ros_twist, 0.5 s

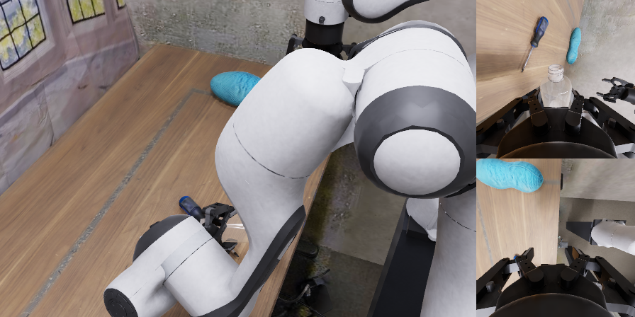R 325 -249 314, -1 -1 -100, -100 -3 1, 85. L 404 84 163, -15 -90 -41, 13 -43 89, 58. Camera 171 668 926, 26 -69 -68, -94 -35 0

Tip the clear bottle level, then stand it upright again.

right_twist: {linear: {x: 0.000, y: 0.000, z: 0.000}, angular: {x: 0.00, y: 0.00, z: 0.00}}
right_gripper: {position: 0.085}
left_twist: {linear: {x: 0.000, y: -0.001, z: 0.001}, angular: {x: 0.00, y: 0.00, z: 0.00}}
left_gripper: {position: 0.018}
